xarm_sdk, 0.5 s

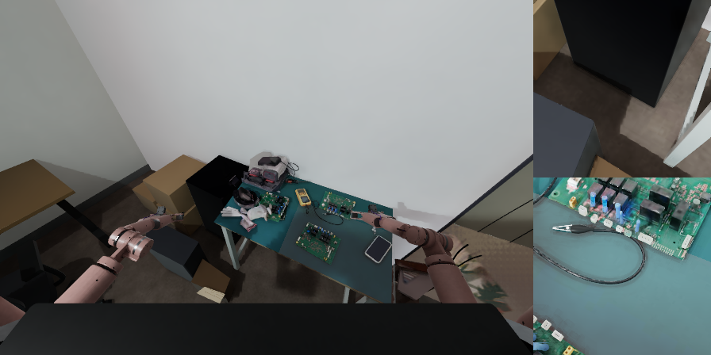R 584 -450 245, 75 0 -66, 0 -100 0, 81. L 575 440 236, 73 0 -68, 2 -100 1, 81. Base. Camera 58 -2 962, 73 0 -68, 0 -100 0
right.set_servo_cartesian([583.6, -450.0, 245.3, -179.7, -48.5, -0.4])
right.set_gripper_position(850)
left.set_servo_cartesian([574.5, 440.2, 236.1, 178.9, -46.9, 1.8])
left.set_gripper_position(844)
base.move(0.0, 0.0, 0.0)

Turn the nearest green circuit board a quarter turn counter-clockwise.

right.set_servo_cartesian([583.7, -450.2, 245.6, -179.7, -48.6, -0.3])
left.set_servo_cartesian([574.8, 440.1, 236.4, 178.9, -46.9, 1.9])
base.move(19.8, -14.7, 1.6)
